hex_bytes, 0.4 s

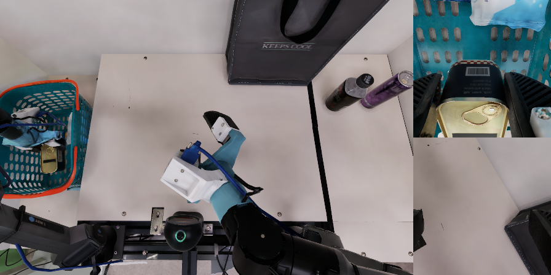R -21 430 119, -36 55 75, 51 -56 65, 94. L -539 722 160, 4 99 -12, 99 -3 13, 53. Camera 838, 0 96 27, 100 0 0

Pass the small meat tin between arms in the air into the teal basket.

8008008008008008000057F58099AC81371980DE06
